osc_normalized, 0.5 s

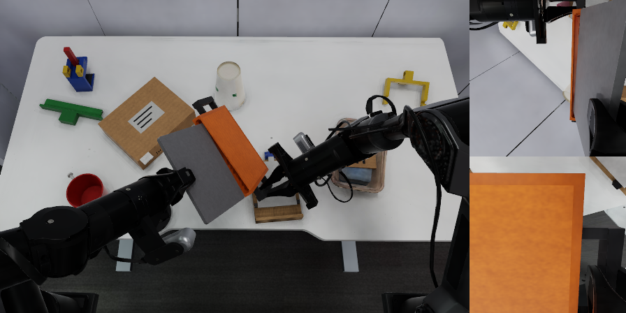R 240 -56 130, -22 72 -66, -73 -57 -38, 11. L 202 87 299, 56 -51 -65, -18 70 -69, 7. Camera 10 -2 857, 39 2 -92, 1 -100 -1

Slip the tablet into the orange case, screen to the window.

[0.000, 0.000, 0.003, 0.000, 0.000, -0.007, 1.00, 0.038, -0.079, 0.041, 0.109, 0.077, 0.050, 1.00]
